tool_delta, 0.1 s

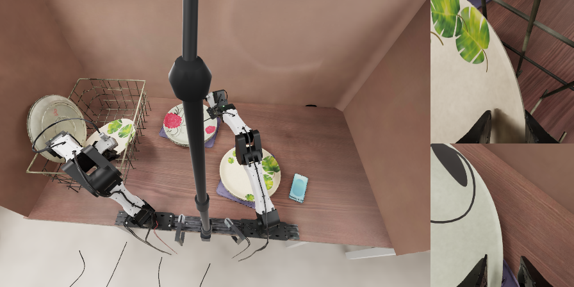R 8 885 804, -25 70 66, 83 -20 52, 20. L -427 806 454, 48 76 44, 60 8 -80, 23. Camera 964, 2 84 54, 100 -2 0

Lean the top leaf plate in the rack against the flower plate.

R500500500500500500499 L528481464515502509496
